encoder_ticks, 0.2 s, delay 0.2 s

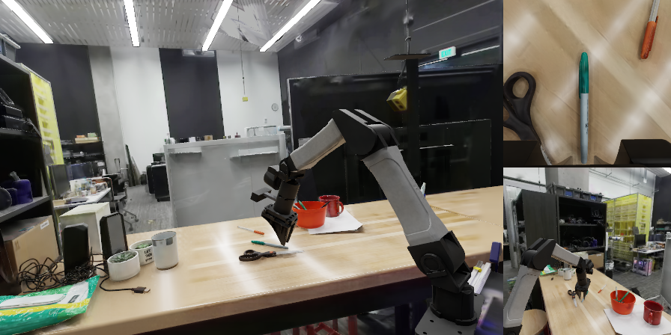R joints -4 118 89 -40 -9 -20, 435 -20 29, 36 13 -93, 30 -95 -1, 25. Camera -109 558 359, 76 -64 -11, -65 -76 -8
2002,3395,3057,1596,1948,1822,25

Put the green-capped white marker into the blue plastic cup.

2004,3417,3056,1635,1944,1825,24
